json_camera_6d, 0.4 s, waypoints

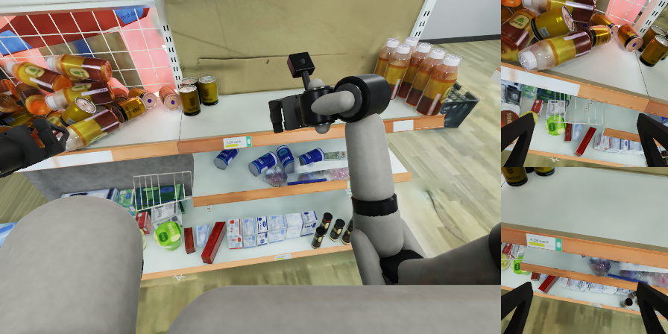R 94 -125 582, -23 -12 97, 95 -23 20, 89. L -426 -53 511, -7 -33 94, 93 -37 -6, 89. Base. Camera 508, -2 -70 -71
{"right": {"position": [0.094, -0.125, 0.582], "rotation": [-0.202, -0.965, -0.166, 0.952, -0.233, 0.199], "gripper": 0.089}, "left": {"position": [-0.426, -0.053, 0.511], "rotation": [-0.372, -0.868, -0.328, 0.926, -0.373, -0.063], "gripper": 0.089}, "base": [0.000, 0.000, 0.000]}

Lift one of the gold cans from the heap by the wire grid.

{"right": {"position": [0.094, -0.125, 0.582], "rotation": [-0.202, -0.965, -0.168, 0.951, -0.234, 0.200], "gripper": 0.089}, "left": {"position": [-0.425, -0.053, 0.511], "rotation": [-0.372, -0.868, -0.328, 0.926, -0.373, -0.063], "gripper": 0.089}, "base": [0.019, 0.001, -0.014]}
